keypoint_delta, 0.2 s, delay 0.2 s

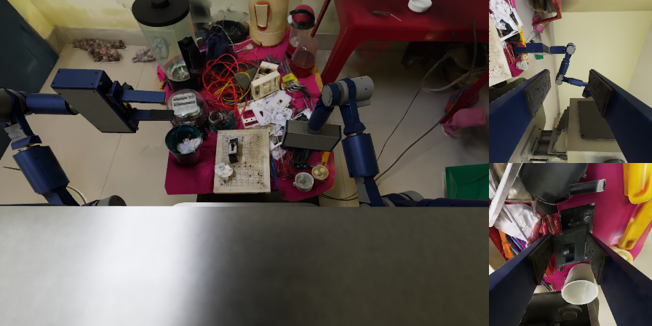R 193 675 331, 1 100 -1, 99 -1 -14, 40. L -176 365 297, 100 3 -1, 3 -100 -1, 50. Base. Head 0 66. Camera 723, 0 91 41, 100 0 0

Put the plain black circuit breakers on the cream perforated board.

R501478493513501497487501500 B500500500
